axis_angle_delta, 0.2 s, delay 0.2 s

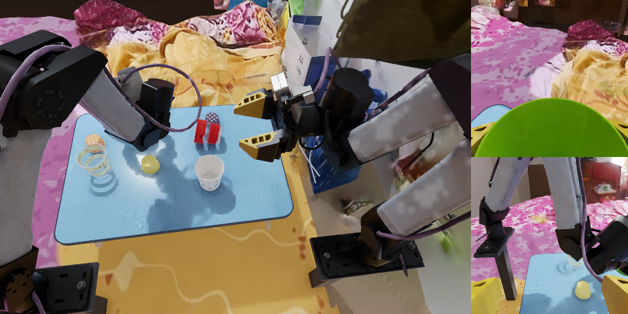R 212 -79 262, 0 100 -1, 100 0 -2, 73. L 456 187 104, 81 52 -27, 52 -85 -7, 74. Camera -101 -4 662, 52 -11 -84, -12 -99 6

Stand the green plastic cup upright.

right position: 0.0 0.0 0.0; gripper: 7.3
left position: -0.8 0.8 -0.9; rotation: 0.28 -0.89 0.36 11.5; gripper: 7.2
